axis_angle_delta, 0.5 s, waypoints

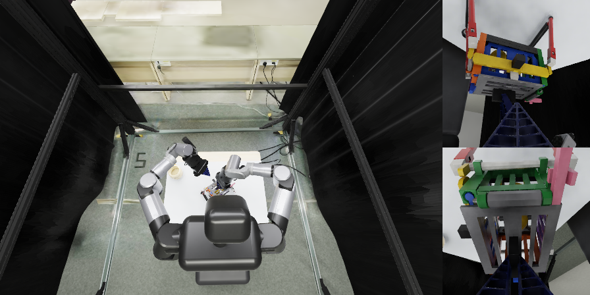R 295 4 245, -14 24 -96, -84 -54 -1, 10. L 367 67 286, -32 -48 -81, 84 -54 -1, 0. Camera 40 -1 1440, 42 -1 -91, -2 -100 1

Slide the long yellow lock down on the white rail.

right position: 0.0 0.0 -0.4; rotation: 0.20 0.97 -0.12 0.1; gripper: 0.0
left position: 0.4 0.6 0.9; rotation: 0.17 -0.66 0.73 0.1
